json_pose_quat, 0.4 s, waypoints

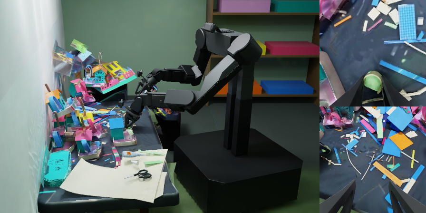R 398 -314 132, 76 6 -65, 8 -100 0, 53. L 524 -115 20, 43 -13 -89, -57 -81 -16, 27. Camera 990 1686 810, -32 -88 -34, -94 34 0
{"right": {"position": [0.398, -0.314, 0.132], "rotation": [0.017, -0.907, -0.036, -0.420], "gripper": 0.053}, "left": {"position": [0.524, -0.115, 0.020], "rotation": [0.009, -0.921, 0.312, -0.231], "gripper": 0.027}}

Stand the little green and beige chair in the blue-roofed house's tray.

{"right": {"gripper": 0.054}, "left": {"position": [0.523, -0.111, 0.077], "rotation": [0.004, -0.918, 0.322, -0.233], "gripper": 0.000}}
